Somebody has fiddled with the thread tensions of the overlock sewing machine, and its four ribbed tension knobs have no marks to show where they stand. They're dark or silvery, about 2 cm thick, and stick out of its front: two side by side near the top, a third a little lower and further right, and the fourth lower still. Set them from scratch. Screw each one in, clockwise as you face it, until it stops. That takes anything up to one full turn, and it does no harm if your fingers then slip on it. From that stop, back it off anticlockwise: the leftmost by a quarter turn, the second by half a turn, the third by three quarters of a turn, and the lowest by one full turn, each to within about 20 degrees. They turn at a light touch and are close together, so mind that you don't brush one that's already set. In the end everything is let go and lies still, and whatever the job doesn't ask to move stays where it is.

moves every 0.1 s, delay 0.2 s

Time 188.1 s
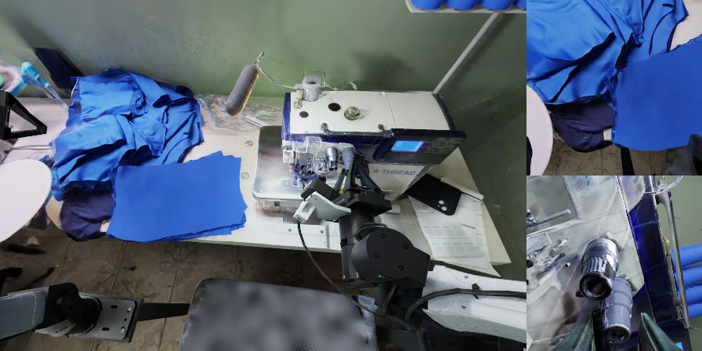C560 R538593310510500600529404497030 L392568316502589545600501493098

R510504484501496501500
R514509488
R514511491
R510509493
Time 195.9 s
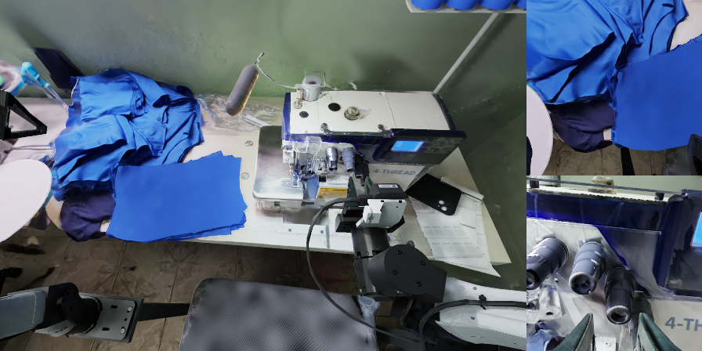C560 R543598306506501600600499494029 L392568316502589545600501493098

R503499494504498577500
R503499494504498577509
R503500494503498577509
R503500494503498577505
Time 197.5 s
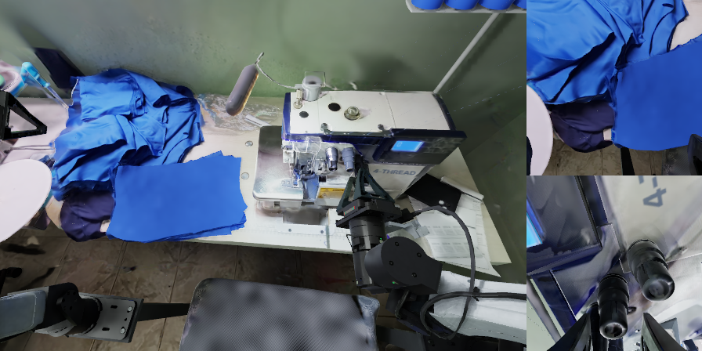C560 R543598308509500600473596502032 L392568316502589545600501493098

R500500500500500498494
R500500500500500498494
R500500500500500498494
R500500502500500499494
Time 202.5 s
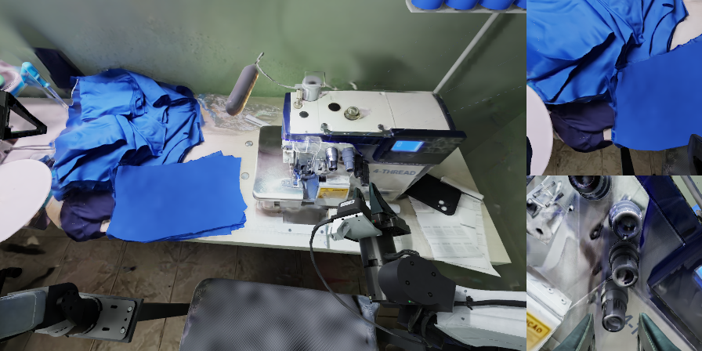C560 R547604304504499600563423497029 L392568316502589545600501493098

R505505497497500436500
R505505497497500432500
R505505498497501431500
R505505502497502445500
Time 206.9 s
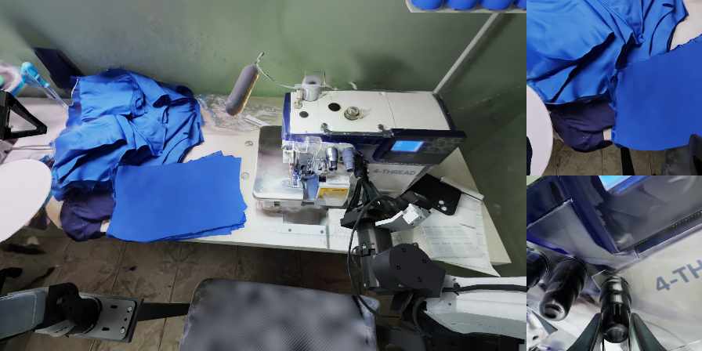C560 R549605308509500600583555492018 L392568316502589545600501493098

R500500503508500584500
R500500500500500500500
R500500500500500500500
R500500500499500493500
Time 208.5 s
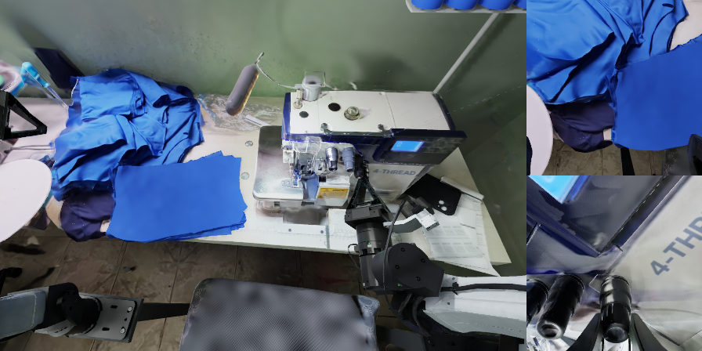C560 R549605308509500600570571493018 L392568316502589545600501493098

R500499503493502420500
R500499503493501419500
R500499503492501419500
R500499502492501419500
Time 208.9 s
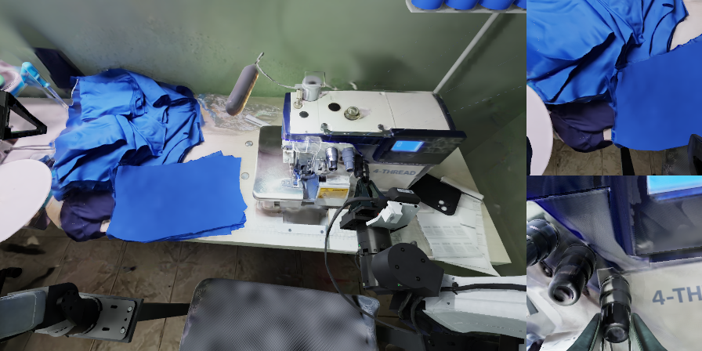C560 R549605308510500600599513490018 L392568316502589545600501493098

R500499503493501420500
R500498503493501420500
R500499503492501419500
R500500503492501419500
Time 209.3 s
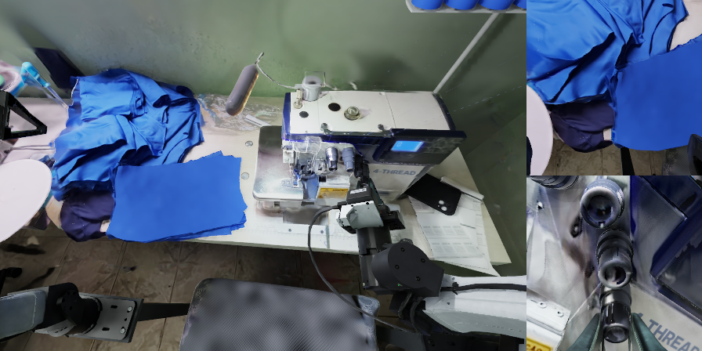C560 R549605308510500600573432493018 L392568316502589545600501493098

R500499503492501419500
R500499503492501419500
R500500503494501441500
R499500503497500463500
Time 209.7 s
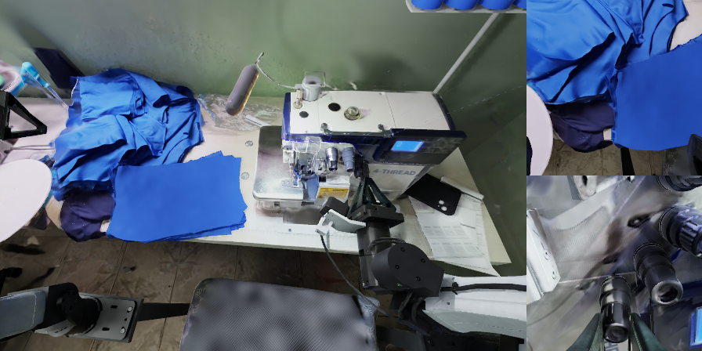C560 R549605308510500599505400499018 L392568316502589545600501493098

R499500503498500481500
R500500503499500490500
R500500503500500495500
R499500503500500497500
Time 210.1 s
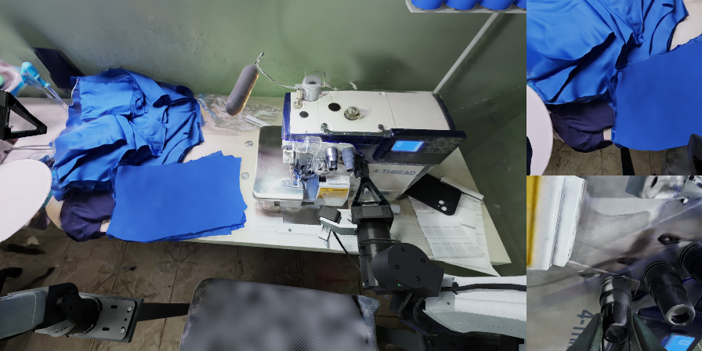C560 R549605308510500599468405503018 L392568316502589545600501493098

R499500503
R500500503
R499500496500498498514
R498500489499496498510
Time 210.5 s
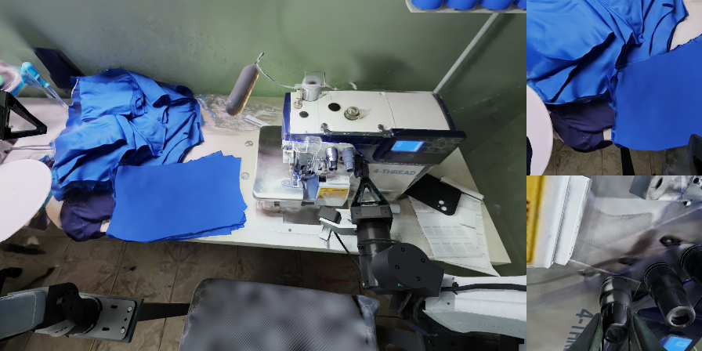C560 R549605308510500599465406503018 L392568316502589545600501493098

R498501484499494498500
R500500481499494498500
R500498486501495523500
R500497491503497547500
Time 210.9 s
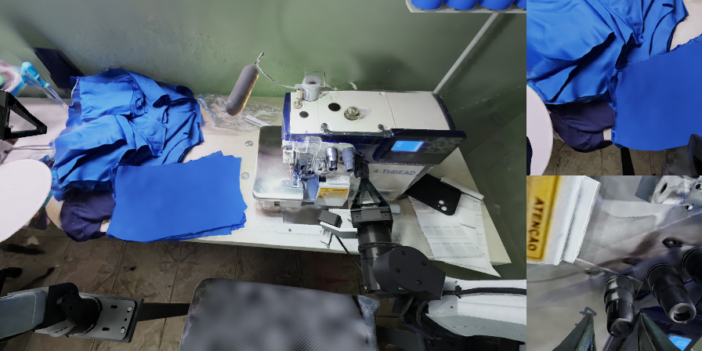C560 R549606306508501600463407504029 L392568316502589545600501493098

R501498494503498567500
R501499494503498576500
R501499494503498581500
R501499494504498584500
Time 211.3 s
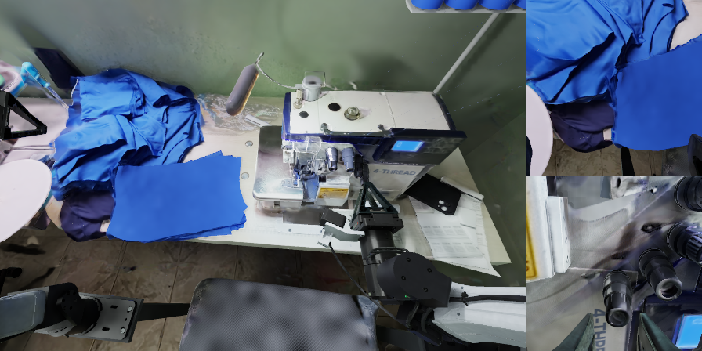C560 R549605305506501600503400501029 L392568316502589545600501493098

R501499494504498585500
R501499494504498586500
R501500495503498585500
R501500495503498586500
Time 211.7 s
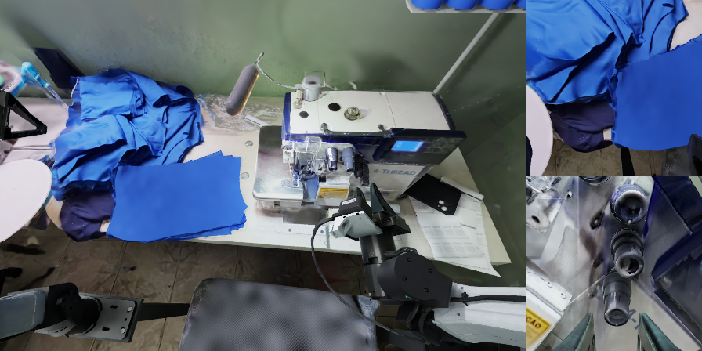C560 R548605305506500600573432496029 L392568316502589545600501493098

R502500495503498586500
R502499495503498586500
R502499495503498585500
R502499495504498585500
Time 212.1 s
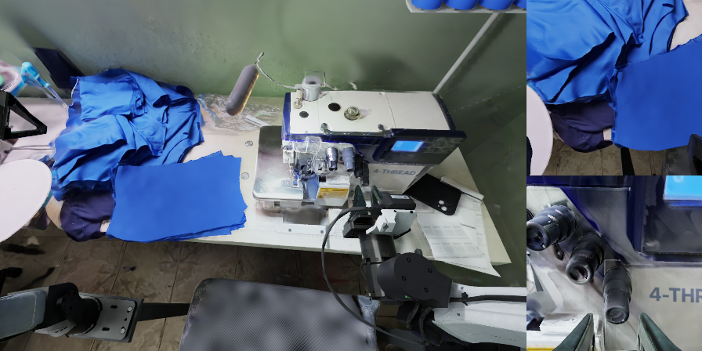C560 R548606305506501600600508494029 L392568316502589545600501493098

R503499499503500567500
R503500503502501547500
R503501505502502530500
R501499505502502520500
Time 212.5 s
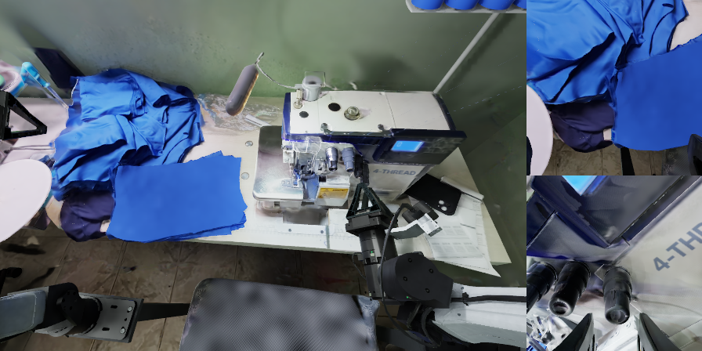C560 R548605305505501600568574496029 L392568316502589545600501493098

R501500506501502511500
R501500507501502506500
R502501506500502503500
R501502503
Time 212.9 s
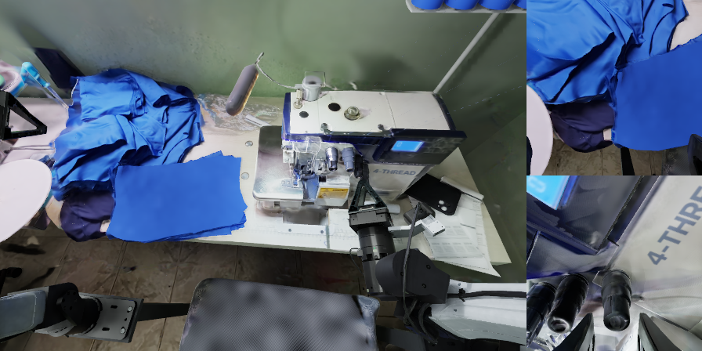C560 R548605306507500600551586496029 L392568316502589545600501493098

R500501501500501501495
R500501501500500501495
R500501501500500500494
R500501501500500500494
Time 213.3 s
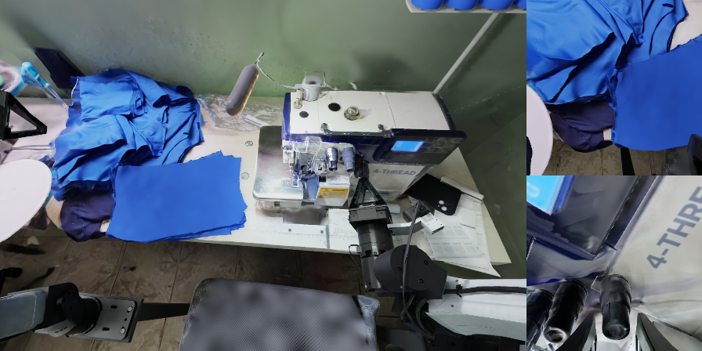C560 R548605308508500600550587496026 L392568316502589545600501493098

R500501500500500500494
R500500500500500500494
R500500502500501500494
R500500504500501500495
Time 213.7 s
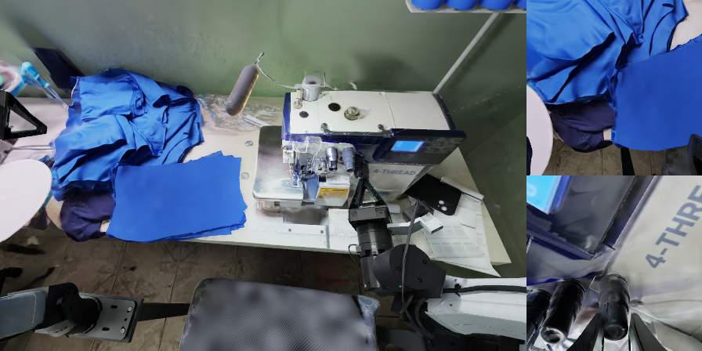C560 R549605308509500600550587496018 L392568316502589545600501493098

R500500504498502479495
R500500503496502457507
R500499503495502439500
R500499503494502429500
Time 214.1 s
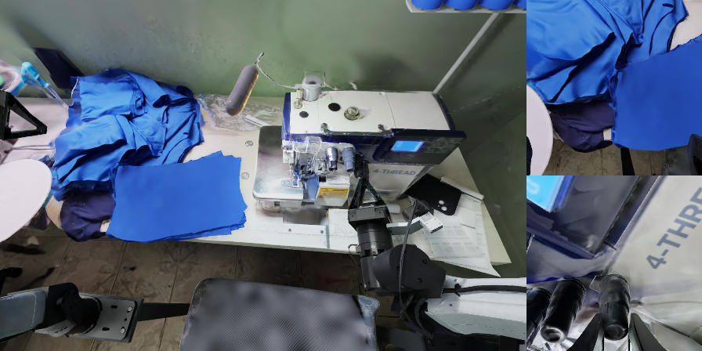C560 R549605308509500600556583495018 L392568316502589545600501493098

R500500503493502424500
R500500503493502423500
R500499503493502422500
R500499503493502421500
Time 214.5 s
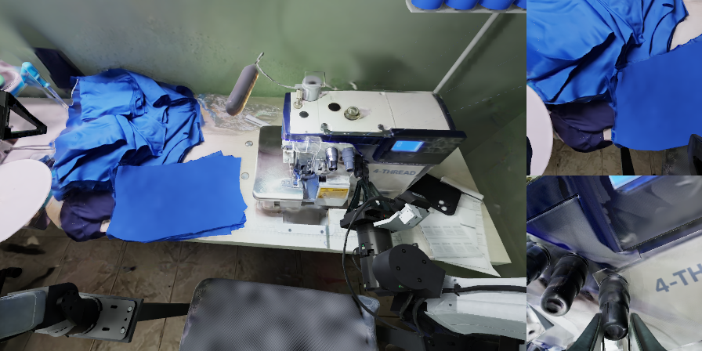C560 R549605308509500600594532491018 L392568316502589545600501493098

R500500503493502421500
R500500503493502421500
R500500503493501421500
R500500503493501421500
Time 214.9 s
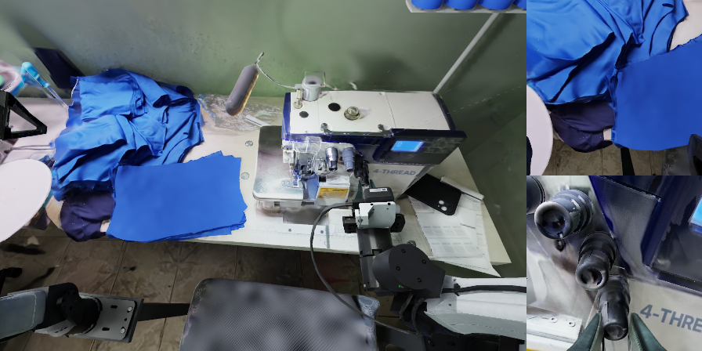C560 R549605308509500600591458492018 L392568316502589545600501493098

R500500503493501421500
R500500503493501421500
R500500503493501421500
R500500503493501421500
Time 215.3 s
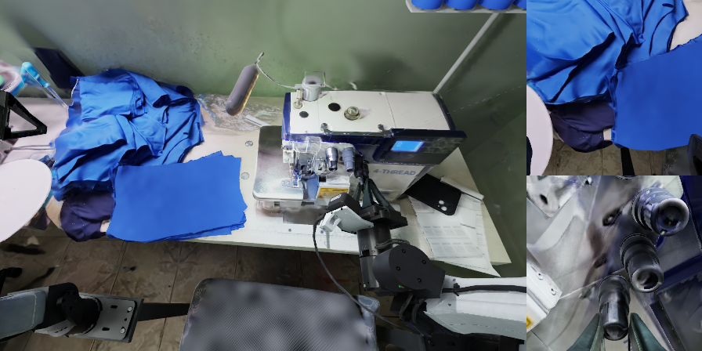C560 R549605308509500600537407496018 L392568316502589545600501493098

R500500503495501443500
R500500503497501464500
R500500503498501482500
R500500503499501490500
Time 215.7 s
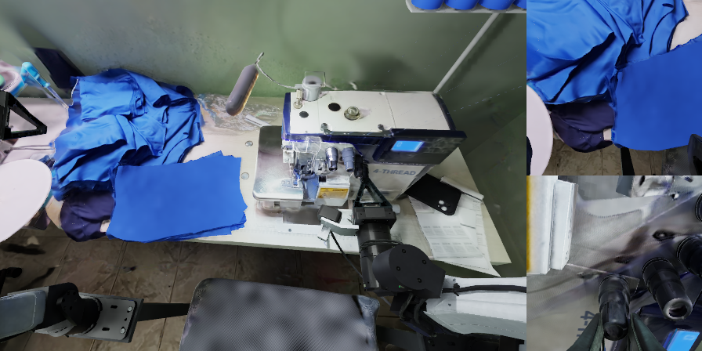C560 R549605308509500600472404502018 L392568316502589545600501493098

R500500503499500495500
R500500503500500496500
R500500503
R500500503
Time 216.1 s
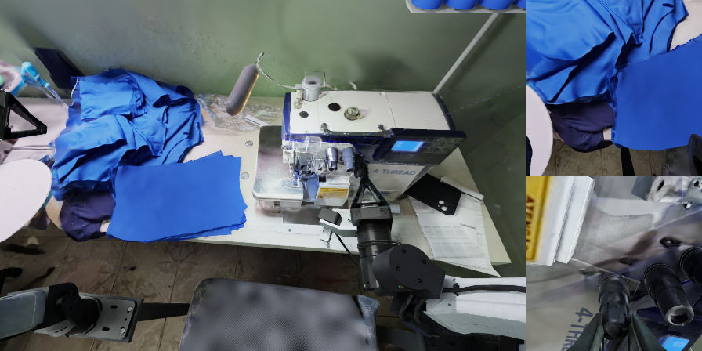C560 R549605308509500600463407503018 L392568316502589545600501493098

R500500503
R500500503
R499500497499498499514
R498500490499496498510
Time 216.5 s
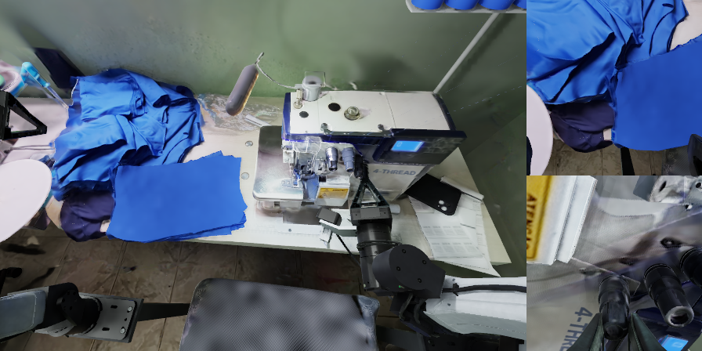C560 R549605308509500600461408503018 L392568316502589545600501493098

R498499486500495499500
R500497483500495500500
R499496477500493500521
R499494474500491500521
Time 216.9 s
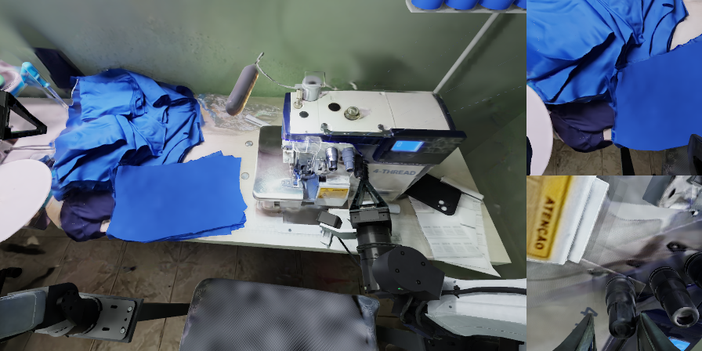C560 R549606306508501600459409504028 L392568316502589545600501493098

R500496476500492500510
R500497479500493500525
R500498481500494500525
R500498483500494500512
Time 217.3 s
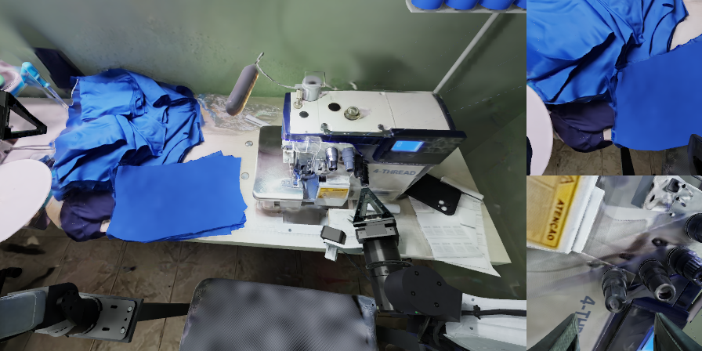C560 R548606300500501600458409501055 L392568316502589545600501493098

R501497485501495501500
R502498486501496501500
R502498487500496500525
R502498487500496499525
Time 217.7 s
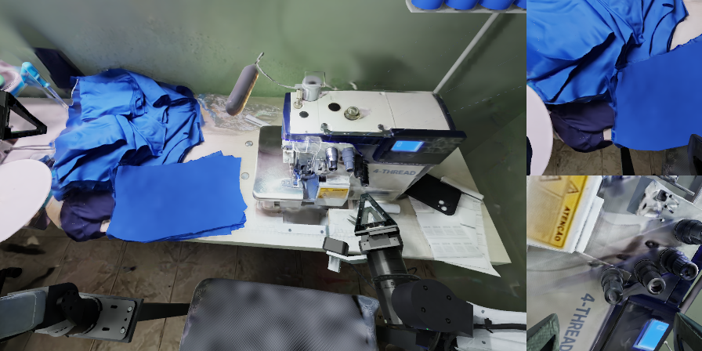C560 R547606296495501600458409499073 L392568316502589545600501493098

R503497488500496500512
R503498490500497500500
R503498493
R502499494
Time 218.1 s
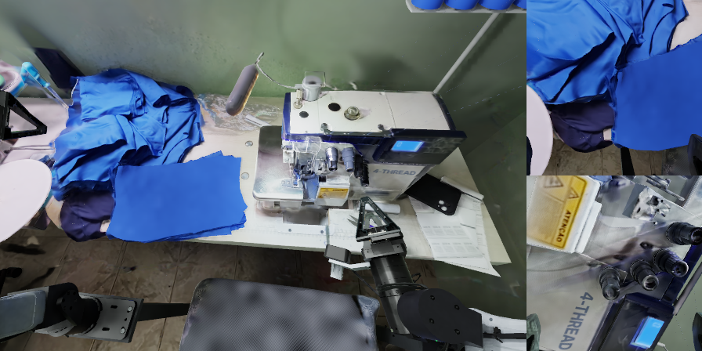C560 R547605293491501600458409498097 L392568316502589545600501493098

R503499495
R503499495
R503499495
R502499496
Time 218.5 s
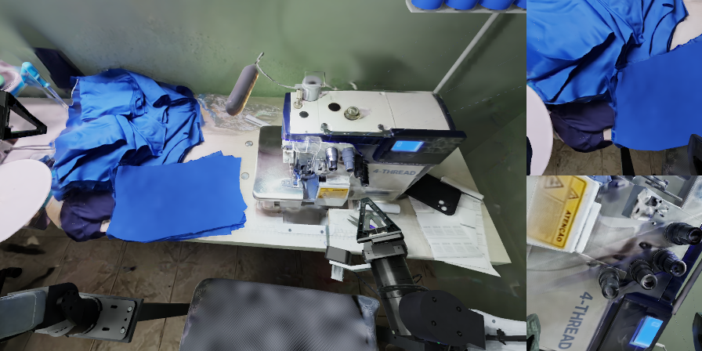C560 R547605293491502600458409498097 L392568316502589545600501493098

R501499498
hold
hold
hold
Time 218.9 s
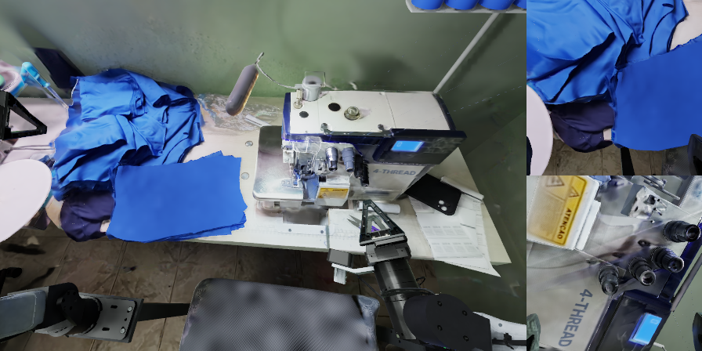C560 R547605292490501599458409497097 L392568316502589545600501493098

hold
hold
hold
hold
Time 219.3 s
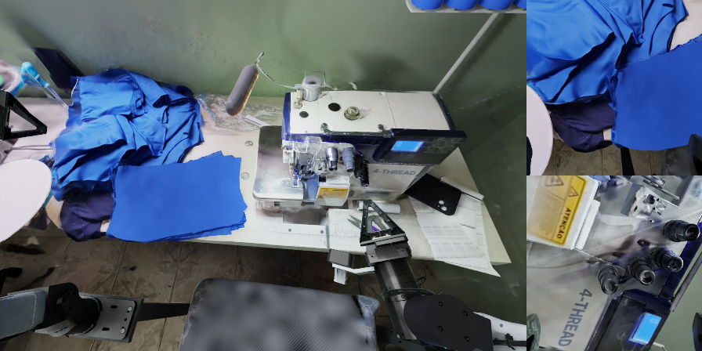C560 R547605292490501599458409497097 L392568316502589545600501493098

hold
hold
hold
hold
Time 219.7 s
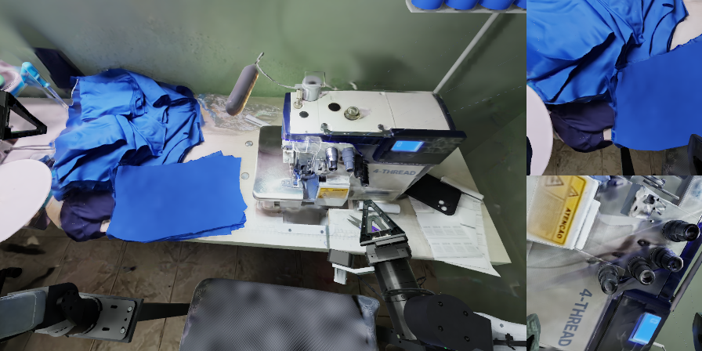C560 R547605292490501599458409497097 L392568316502589545600501493098

hold
hold
hold
hold
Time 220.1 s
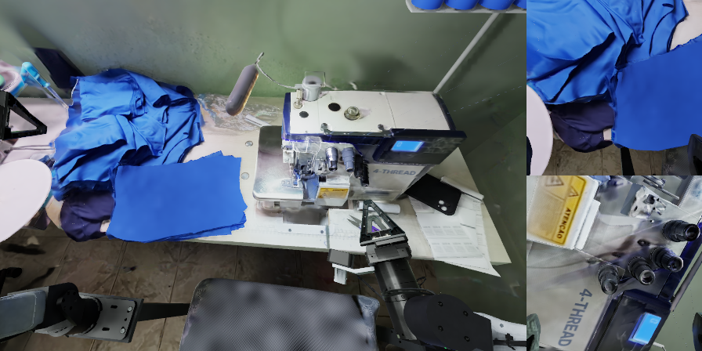C560 R547605292490501599458409497097 L392568316502589545600501493098

done
